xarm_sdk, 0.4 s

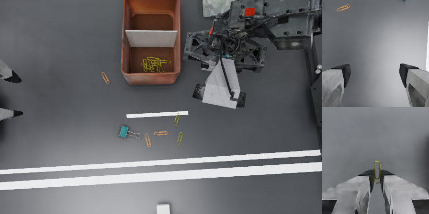R 83 -134 95, 0 -2 -100, 24 97 -2, 6. L 18 257 184, 3 -51 -86, -100 -8 1, 56. Camera -130 6 714, 21 -2 -98, -6 -100 1
right.set_servo_cartesian([83.2, -134.1, 95.3, -179.1, 0.5, 166.0])
right.set_gripper_position(83)
left.set_servo_cartesian([18.5, 256.7, 183.5, 179.3, -30.4, -85.1])
left.set_gripper_position(834)

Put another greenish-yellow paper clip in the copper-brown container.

right.set_servo_cartesian([119.1, -21.5, 132.7, -179.7, 0.5, 162.3])
right.set_gripper_position(0)
left.set_servo_cartesian([18.5, 256.9, 183.6, 179.3, -30.4, -85.1])
left.set_gripper_position(850)
